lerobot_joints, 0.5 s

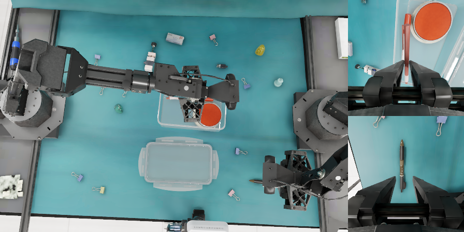R joints 56 -13 49 -13 49 69, -193 -299 84, 1 19 -98, 100 -6 0, 31. L joints -1 31 -19 13 78 -8, 35 -33 112, 23 -1 -97, -97 -7 -23, 9. Camera -237 -1 969, 24 1 -97, 4 -100 0
{"right_j1.pos": 56.3, "right_j2.pos": -12.7, "right_j3.pos": 48.6, "right_j4.pos": -13.4, "right_j5.pos": 49.1, "right_j6.pos": 68.8, "right_grip.pos": 48, "left_j1.pos": -1.3, "left_j2.pos": 31.5, "left_j3.pos": -19.1, "left_j4.pos": 13.3, "left_j5.pos": 77.9, "left_j6.pos": -8.4, "left_grip.pos": 14}

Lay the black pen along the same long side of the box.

{"right_j1.pos": 56.3, "right_j2.pos": -12.7, "right_j3.pos": 48.6, "right_j4.pos": -13.3, "right_j5.pos": 49.2, "right_j6.pos": 68.8, "right_grip.pos": 46, "left_j1.pos": -0.9, "left_j2.pos": 30.8, "left_j3.pos": -18.6, "left_j4.pos": 13.6, "left_j5.pos": 77.5, "left_j6.pos": -8.8, "left_grip.pos": 0}
